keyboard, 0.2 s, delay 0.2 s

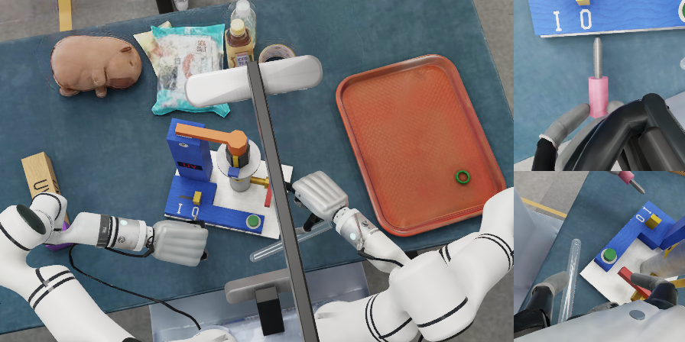R 63 1303 347, -63 75 -19, -46 -18 87, 74, tips -1 80 140, -12 144 153, -14 79 83, -30 81 74, -49 81 77. L -144 1308 282, 2 100 9, 96 0 -26, 16, tips 3 94 118, 26 112 142, 27 71 84, 38 79 72, 51 86 60. Camera 1417, 0 95 32, 100 0 0

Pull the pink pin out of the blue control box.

R> x2 L> d2 f20 s11 k1 x16
